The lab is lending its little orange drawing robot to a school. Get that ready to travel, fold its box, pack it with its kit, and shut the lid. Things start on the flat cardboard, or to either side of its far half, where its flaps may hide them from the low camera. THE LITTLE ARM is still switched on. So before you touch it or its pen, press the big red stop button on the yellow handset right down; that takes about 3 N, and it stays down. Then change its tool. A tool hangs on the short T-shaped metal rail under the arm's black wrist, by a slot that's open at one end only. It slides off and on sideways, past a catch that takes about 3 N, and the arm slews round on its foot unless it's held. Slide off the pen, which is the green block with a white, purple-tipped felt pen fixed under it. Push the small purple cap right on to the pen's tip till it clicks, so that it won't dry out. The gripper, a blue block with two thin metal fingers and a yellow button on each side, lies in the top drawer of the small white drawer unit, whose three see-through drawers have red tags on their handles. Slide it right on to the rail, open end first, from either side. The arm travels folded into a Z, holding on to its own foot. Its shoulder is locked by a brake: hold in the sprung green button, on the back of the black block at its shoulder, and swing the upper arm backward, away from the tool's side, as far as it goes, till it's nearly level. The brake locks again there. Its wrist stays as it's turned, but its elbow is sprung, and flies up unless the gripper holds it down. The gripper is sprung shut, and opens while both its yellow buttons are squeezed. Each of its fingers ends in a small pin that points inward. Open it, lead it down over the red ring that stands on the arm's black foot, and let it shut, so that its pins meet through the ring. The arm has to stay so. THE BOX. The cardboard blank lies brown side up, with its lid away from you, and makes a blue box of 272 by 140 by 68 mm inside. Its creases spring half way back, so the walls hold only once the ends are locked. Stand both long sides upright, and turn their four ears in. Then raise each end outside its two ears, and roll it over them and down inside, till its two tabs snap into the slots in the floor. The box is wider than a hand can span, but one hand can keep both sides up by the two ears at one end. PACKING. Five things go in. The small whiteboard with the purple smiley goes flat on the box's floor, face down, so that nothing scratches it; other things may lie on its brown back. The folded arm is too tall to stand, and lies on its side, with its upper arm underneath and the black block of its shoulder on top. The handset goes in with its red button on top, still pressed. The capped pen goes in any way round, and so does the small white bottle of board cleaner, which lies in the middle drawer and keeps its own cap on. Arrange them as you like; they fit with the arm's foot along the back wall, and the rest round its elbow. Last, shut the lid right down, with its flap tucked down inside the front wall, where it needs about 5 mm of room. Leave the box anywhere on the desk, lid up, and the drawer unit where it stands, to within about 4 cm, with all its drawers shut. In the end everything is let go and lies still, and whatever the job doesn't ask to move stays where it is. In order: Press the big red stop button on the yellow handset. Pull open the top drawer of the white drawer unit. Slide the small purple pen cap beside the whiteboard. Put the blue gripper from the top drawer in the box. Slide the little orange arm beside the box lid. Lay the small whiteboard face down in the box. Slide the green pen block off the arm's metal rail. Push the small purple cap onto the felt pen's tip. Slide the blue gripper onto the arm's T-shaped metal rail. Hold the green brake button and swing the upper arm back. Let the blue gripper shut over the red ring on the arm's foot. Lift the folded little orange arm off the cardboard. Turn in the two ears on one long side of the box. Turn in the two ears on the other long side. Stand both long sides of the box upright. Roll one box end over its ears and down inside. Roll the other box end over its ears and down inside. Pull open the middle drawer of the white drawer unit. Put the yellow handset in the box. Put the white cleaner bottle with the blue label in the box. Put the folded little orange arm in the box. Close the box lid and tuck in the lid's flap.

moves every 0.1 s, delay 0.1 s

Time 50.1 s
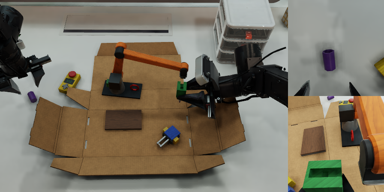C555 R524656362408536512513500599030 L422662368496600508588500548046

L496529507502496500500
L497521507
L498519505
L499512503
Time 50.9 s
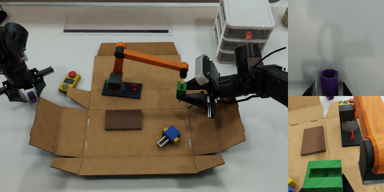C555 R524656362408536512513500599030 L421672369495599509585499552024

L500504501500500500490
L500504501500500500490
L500504501500500500490
L500503501
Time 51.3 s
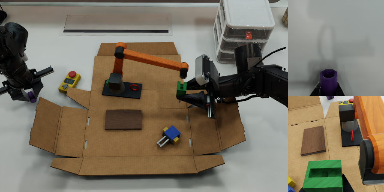C555 R524656362408536512513500599030 L421672370495599509585499552017

L500503501
L500503501
L500503501
L500502500
L500503500
L500503500
L500502500
L500502500
L500502500
L500503500
L500503500
L500502500
R489480486500503500490 L500490500
R478460473500506501490 L500477500
R470444469502508501490 L500467498
R470443471502509501490 L500461497
R473449471500511500490 L514452488506506497490
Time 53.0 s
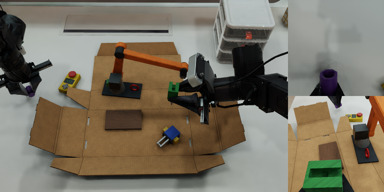C555 R515641350408535517518500598030 L421666371495599511585499552017

R474451471499512500490 L527444480513511493490
R474449471499512500490 L538436480522516490490
R475449471499512500490 L545436483527519489490
R475451470499512500490 L548445480529522488490
